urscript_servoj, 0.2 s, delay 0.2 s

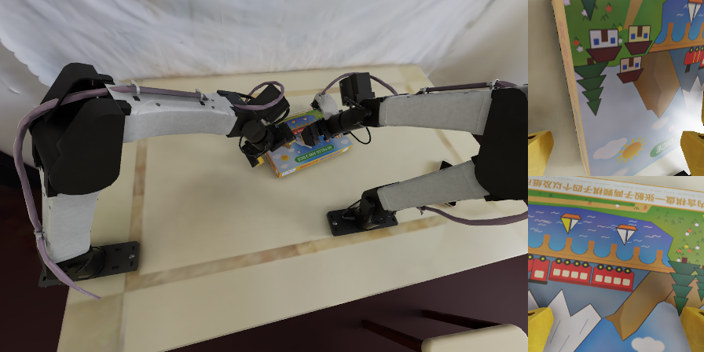R joints 6 79 34 -15 -9 -16, 302 -292 53, 48 21 -85, 41 -91 1, 94. L joints -62 128 96 -29 7 -79, 241 -134 52, 14 -48 -87, 24 -83 50, 94. Camera -86 0 567, 42 -15 -89, -17 -98 8
servoj([0.0963, 1.3815, 0.5963, -0.2607, -0.1544, -0.2815]) # right
rq_move(0) # right
servoj([-1.0758, 2.2342, 1.6794, -0.5078, 0.1187, -1.3828]) # left
rq_move(1) # left

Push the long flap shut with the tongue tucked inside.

servoj([0.0711, 1.2451, 0.6841, -0.5387, -0.1741, -0.3330]) # right
servoj([-1.0431, 1.9780, 1.4733, -0.5544, 0.1425, -1.3481]) # left
rq_move(0) # left
